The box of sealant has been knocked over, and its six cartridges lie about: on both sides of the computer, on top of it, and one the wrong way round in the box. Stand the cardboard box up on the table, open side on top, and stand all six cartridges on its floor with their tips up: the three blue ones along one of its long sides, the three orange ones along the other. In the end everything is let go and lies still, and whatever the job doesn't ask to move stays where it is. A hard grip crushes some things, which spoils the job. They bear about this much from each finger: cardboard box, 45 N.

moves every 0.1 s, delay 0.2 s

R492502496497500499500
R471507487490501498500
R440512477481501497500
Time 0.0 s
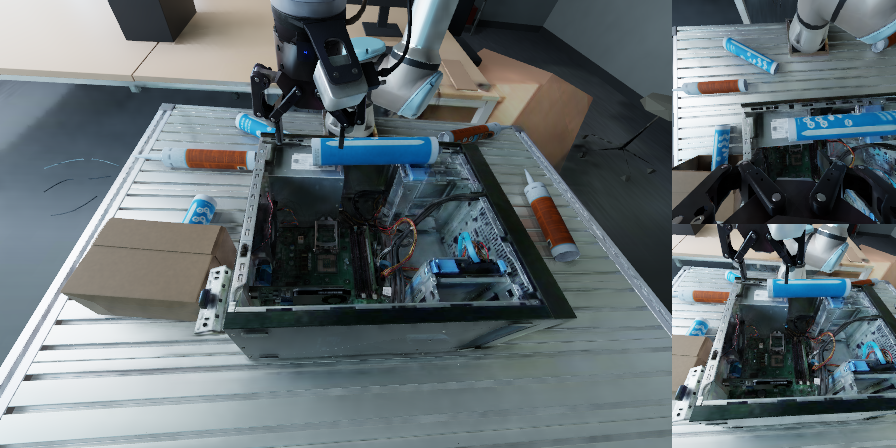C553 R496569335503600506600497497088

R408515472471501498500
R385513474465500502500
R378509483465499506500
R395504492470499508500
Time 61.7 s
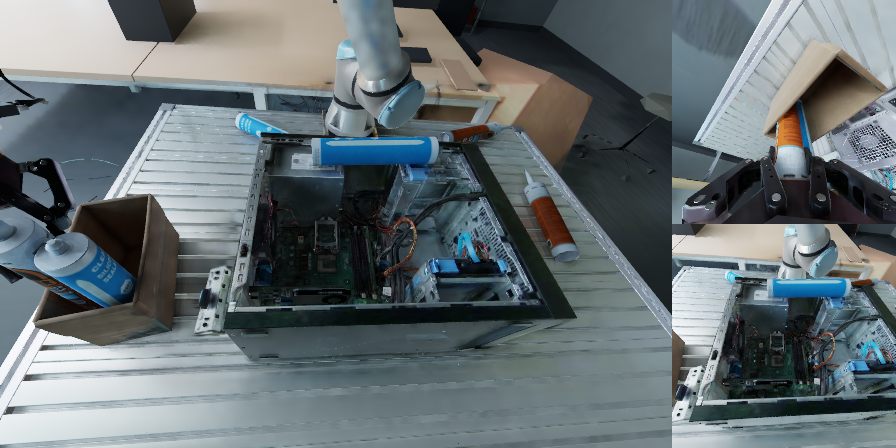C553 R424579285549573453569500572048

R500505499500500500529
R500504499500500500529
R500503500500500500529
R500502500500500500529
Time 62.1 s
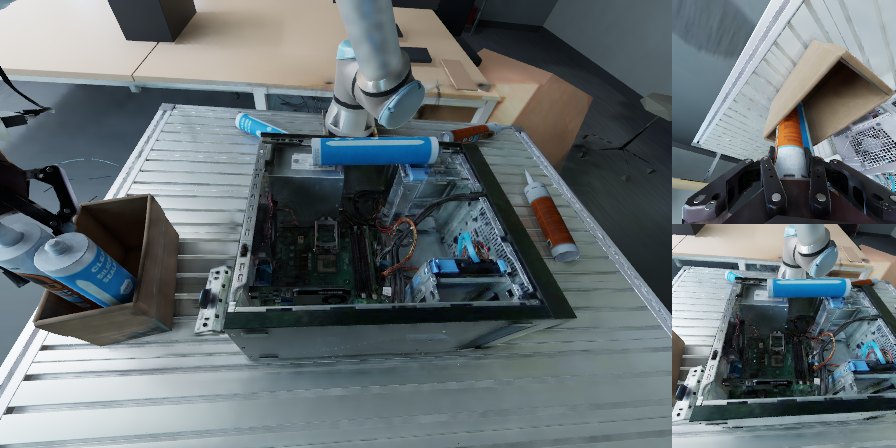C553 R424581285549573453569500572048

R497497503500500500525
R494493506500500500509
R492488508
R489484510
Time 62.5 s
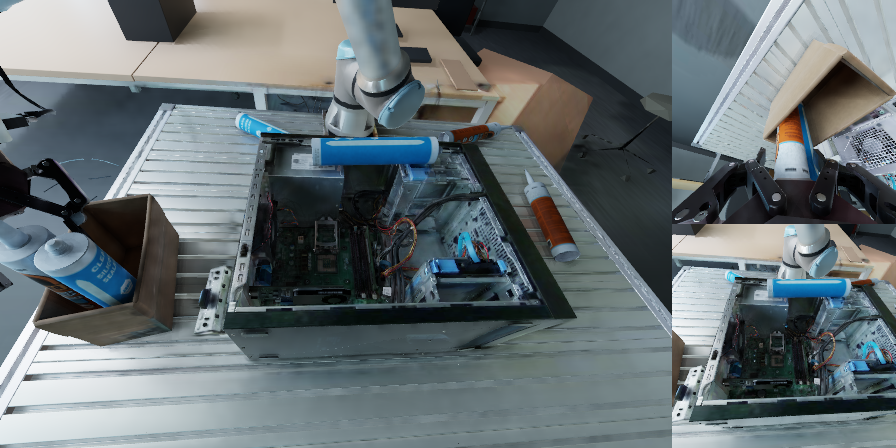C553 R424581285549573453569500572077

R490484509
R489482510
R489482510
R488480511
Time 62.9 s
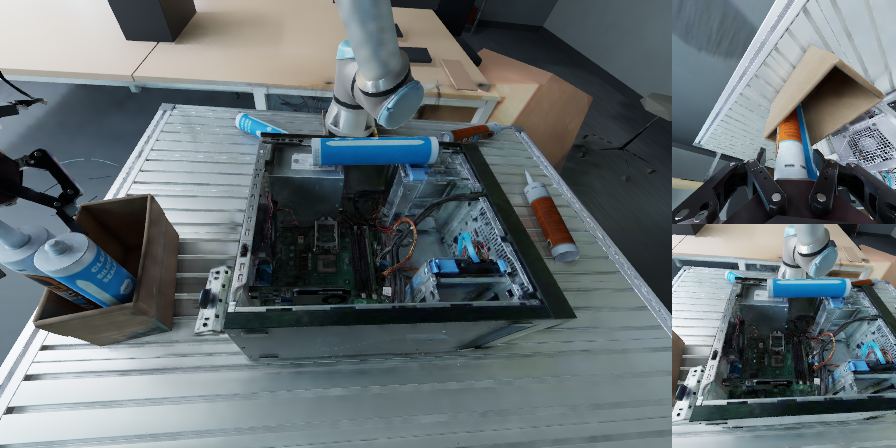C553 R422579287549573453569499572077

R487479512
R489482510
R492487507
R495491505
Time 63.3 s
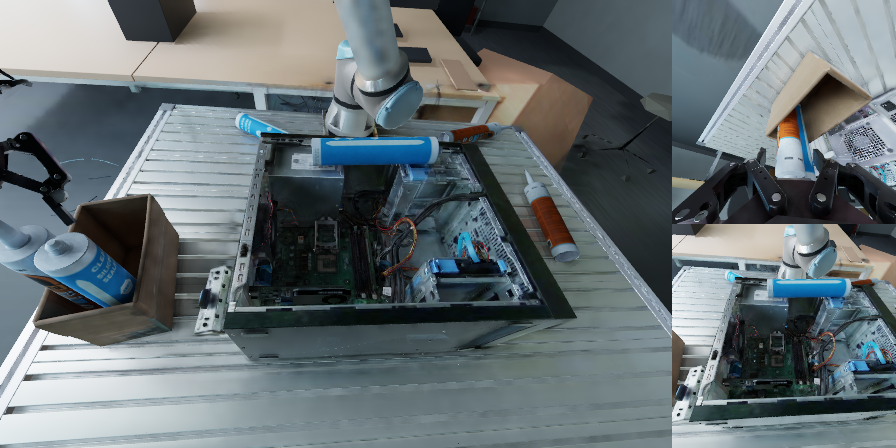C553 R419575290549573453569499572077

R497494503
R498495502
R498496501
R499496501
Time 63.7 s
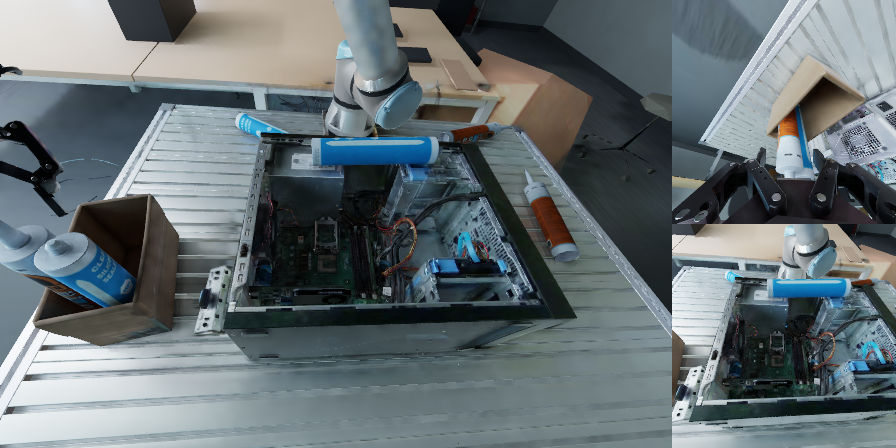C553 R418573290549573453569499572077

R499497500
hold
hold
hold
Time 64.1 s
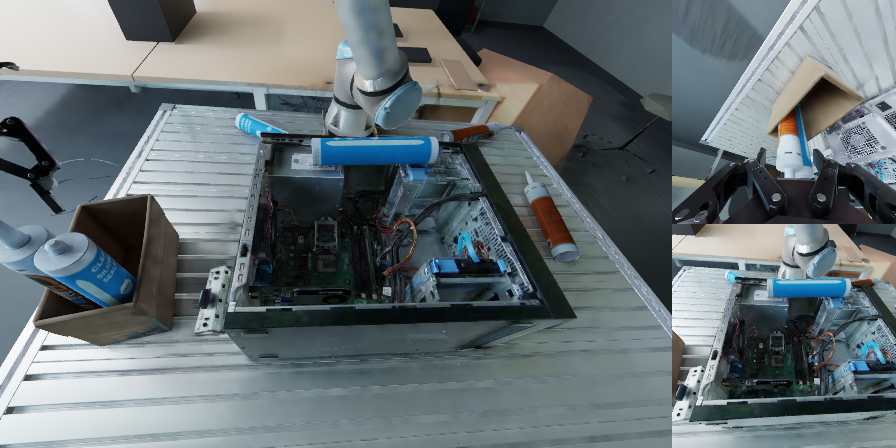C553 R418572291549573453569500572077

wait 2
R500499506503500501500
R497494522510501503500
R493486545519503506500
R488476568528505509500
R485467584534506512500
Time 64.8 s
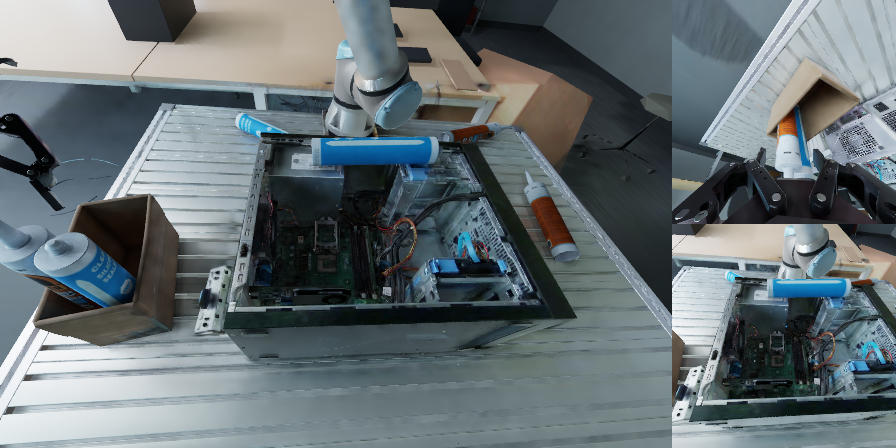C553 R418572293548576456569497572077

R484462588535507512500
R487466576530506511500
R491474554521505508500
R494484533512503505500
